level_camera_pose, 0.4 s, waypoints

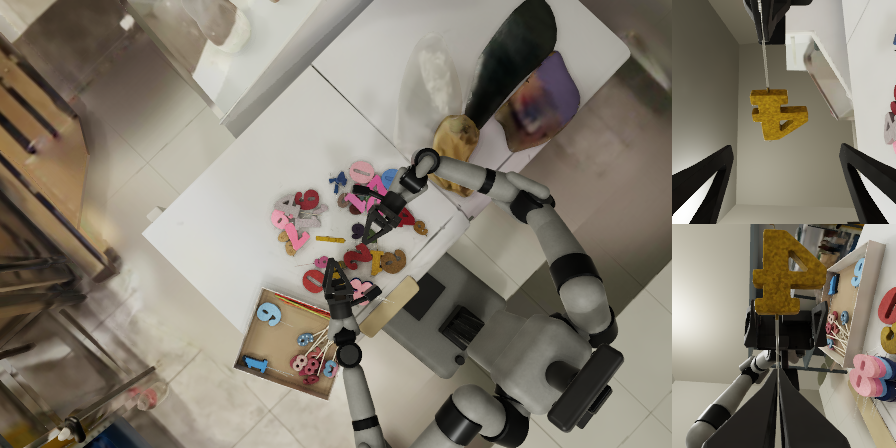R 82 1138 29, -59 2 -81, -10 99 10, 1. L -2 1150 -31, -16 -9 98, -10 99 7, 87. Camera 1366, 0 100 6, 100 0 0
R520784257441502419490599510001 L500787242484491598490599507087

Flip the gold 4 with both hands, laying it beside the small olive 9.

R521785257441502419490599510000 L499785256484492598491599507088
